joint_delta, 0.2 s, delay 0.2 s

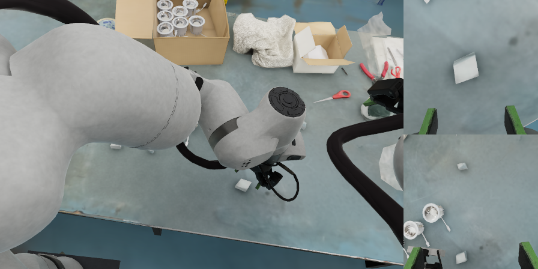R joints -3 -64 -6 -161 -4 126 35, 344 -362 392, 47 -2 -88, -56 -78 -28, 86. L joints -34 16 -21 -127 7 141 -22, 310 -152 108, -2 -1 -100, -60 -80 2, 62. Camera 4 0 848, 49 -1 -87, 9 -99 7

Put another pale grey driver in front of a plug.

L493525509524529494474501
